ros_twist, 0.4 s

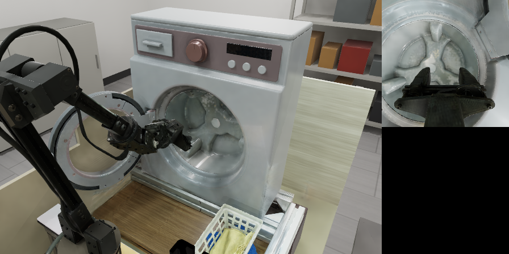R 302 41 238, 91 22 -34, -5 89 45, 47. Camera -186 -326 599, 72 49 -50, 56 -83 0

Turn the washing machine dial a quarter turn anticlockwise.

twist: {linear: {x: -0.038, y: -0.035, z: 0.183}, angular: {x: -0.26, y: -0.55, z: -0.17}}
gripper: {position: 0.055}
